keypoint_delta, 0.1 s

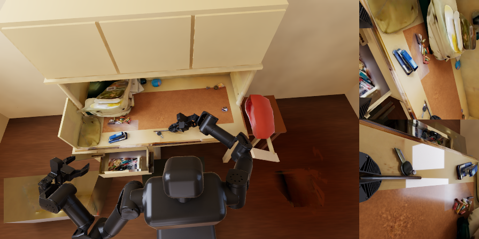R -89 1286 594, -80 60 -5, -6 0 100, 6. L -568 1092 319, 34 58 74, 91 -1 -41, 94. Camera 1306, -2 89 46, 100 2 0

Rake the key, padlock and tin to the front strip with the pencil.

R500496502500501504501501493
